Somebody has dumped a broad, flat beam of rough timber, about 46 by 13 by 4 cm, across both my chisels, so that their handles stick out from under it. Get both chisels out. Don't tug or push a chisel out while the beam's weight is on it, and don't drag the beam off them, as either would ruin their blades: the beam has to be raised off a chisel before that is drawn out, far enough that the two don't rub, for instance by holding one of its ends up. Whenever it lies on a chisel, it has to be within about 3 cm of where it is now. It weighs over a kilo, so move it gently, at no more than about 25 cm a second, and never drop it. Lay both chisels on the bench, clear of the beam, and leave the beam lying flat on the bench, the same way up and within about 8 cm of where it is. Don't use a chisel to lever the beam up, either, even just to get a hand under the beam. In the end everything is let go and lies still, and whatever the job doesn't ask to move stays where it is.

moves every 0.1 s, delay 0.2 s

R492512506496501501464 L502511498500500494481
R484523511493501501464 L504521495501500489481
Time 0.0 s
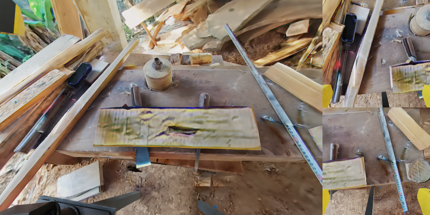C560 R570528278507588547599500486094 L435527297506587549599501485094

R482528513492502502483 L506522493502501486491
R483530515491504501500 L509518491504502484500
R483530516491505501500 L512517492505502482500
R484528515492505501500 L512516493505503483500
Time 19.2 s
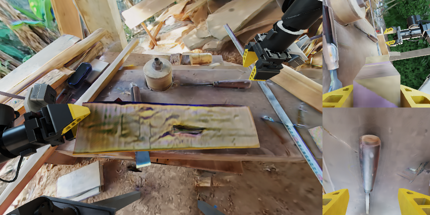C560 R562582321487599502501502400052 L454568283585518550528405485040

R464497491502476496500 L500497500
R458497491503473495500 L500498500
R454495494505471495500 L500498500
R455497494505470495500 L501498500
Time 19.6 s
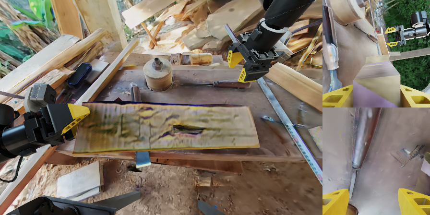C560 R550579318489599500522503402052 L454568283585518550528405485040

R457498494505471495500 L501498500
R457499494505471494500 L501498500
R456499493505471494500 L501498500
R456499493505471494500 L501498500
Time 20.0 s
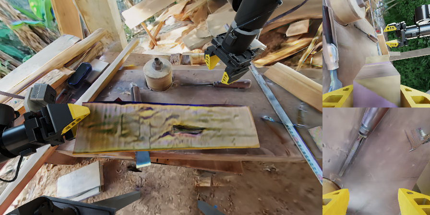C560 R537578316491600503545506411052 L454568283585518550528405485040

R457499494505471494500 L501498499
R457499494505471494500 L501498499
R457498494505471494500 L501497499
R456498496506471494500 L501497499
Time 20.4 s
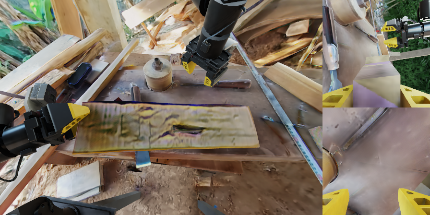C560 R521578314495600505571508430052 L454568283585518550528405486040

R455498498506471495500 L501497499
R454499501507471495500 L501497499
R452503503507471495500 L501497499
R466509504504478495500 L501497499
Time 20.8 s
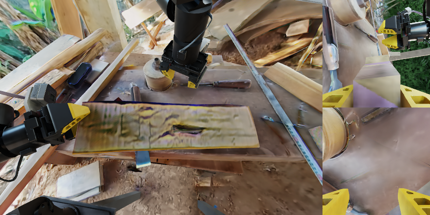C560 R507576311497600509587507452052 L454568283585518550528405486040

R466516504502479495500 L501497499
R463519505502478494500 L501498499
R467518505502481495500 L501498499
R462521503502480494500 L501498499
